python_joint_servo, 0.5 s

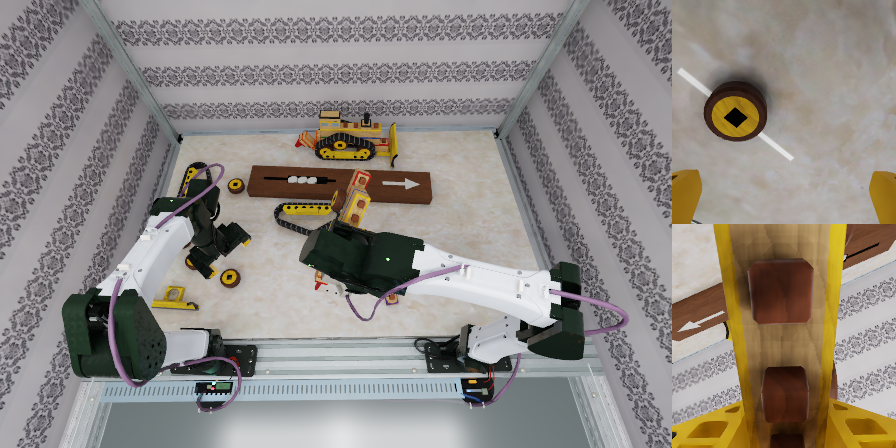R joints 71 86 82 -57 47 -100, 220 -19 253, 79 9 -60, 17 92 35, 31. L joints 0 77 57 -65 6 -49, 230 278 103, 7 -9 -99, 72 -68 11, 85. Camera -102 2 848, 49 1 -87, -1 -100 -1
right.servo_j([1.245, 1.500, 1.431, -0.998, 0.817, -1.752])
right.gripper.move(0.031)
left.servo_j([0.004, 1.346, 0.987, -1.129, 0.098, -0.863])
left.gripper.move(0.085)

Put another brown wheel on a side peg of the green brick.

right.gripper.move(0.000)
left.servo_j([0.040, 1.331, 0.880, -1.107, 0.018, -0.877])
left.gripper.move(0.086)
